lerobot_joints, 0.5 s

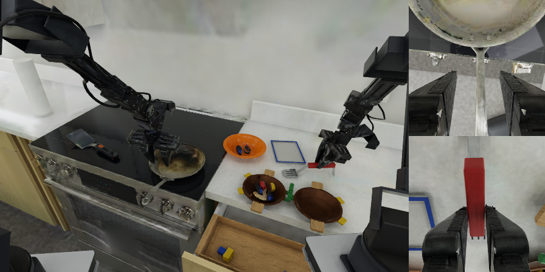R joints -23 45 -1 18 49 60, 437 -432 53, 4 21 -98, -99 13 -1, 16. L joints -27 26 20 7 28 -10, 406 108 122, 26 -10 -96, -35 -94 0, 42. Camera -186 16 596, 84 -6 -54, -8 -100 0
{"right_j1.pos": -23.4, "right_j2.pos": 44.6, "right_j3.pos": -1.0, "right_j4.pos": 17.5, "right_j5.pos": 49.0, "right_j6.pos": 60.1, "right_grip.pos": 24, "left_j1.pos": -26.8, "left_j2.pos": 25.8, "left_j3.pos": 19.7, "left_j4.pos": 7.0, "left_j5.pos": 27.6, "left_j6.pos": -9.6, "left_grip.pos": 64}

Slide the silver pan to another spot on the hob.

{"right_j1.pos": -23.4, "right_j2.pos": 44.6, "right_j3.pos": -0.9, "right_j4.pos": 17.5, "right_j5.pos": 48.9, "right_j6.pos": 60.1, "right_grip.pos": 47, "left_j1.pos": -27.1, "left_j2.pos": 31.2, "left_j3.pos": 23.7, "left_j4.pos": 12.5, "left_j5.pos": 18.3, "left_j6.pos": -15.8, "left_grip.pos": 65}
